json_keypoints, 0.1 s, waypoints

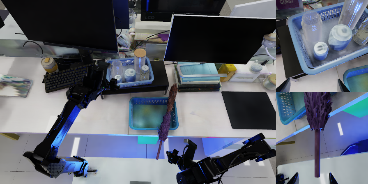R 64 -136 144, 53 46 -71, -23 -73 -64, 38. L 379 178 290, 74 -18 -65, -23 -97 0, 59. Camera -88 29 953, 52 0 -85, 2 -100 2
{"right": {"points": [0.6, -190.9, 229.5, 71.1, -115.2, 162.2, 57.8, -157.4, 125.4]}, "left": {"points": [290.5, 198.8, 368.1, 370.0, 139.2, 290.1, 388.0, 215.9, 289.7]}}

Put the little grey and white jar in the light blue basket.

{"right": {"points": [0.3, -190.5, 230.3, 70.9, -114.9, 162.8, 57.3, -157.7, 125.8]}, "left": {"points": [280.0, 204.5, 370.0, 360.3, 141.9, 295.4, 380.9, 217.5, 295.3]}}
